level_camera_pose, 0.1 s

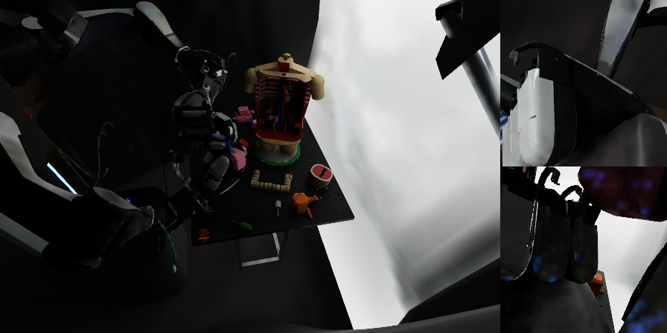R -46 424 396, 73 -55 -40, -60 -25 -76, 41, tips 50 112 75, 54 47 80, 28 80 14, 41 79 -2, 54 79 -14. L -58 386 406, 57 55 -61, -61 -22 -76, 17, tips 39 -95 72, 39 -51 74, 23 -73 15, 37 -72 0, 52 -72 -12. Camera 630, -1 76 65, 100 2 0
R488606349573445460440475424041t500500500i500500500m500500500r500500500l500500500 L486597351557555439439478424017t500500500i500500500m500500500r500500500l500500500

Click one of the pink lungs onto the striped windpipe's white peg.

R488606349573444460440476424025 L485598351554557438436480426000
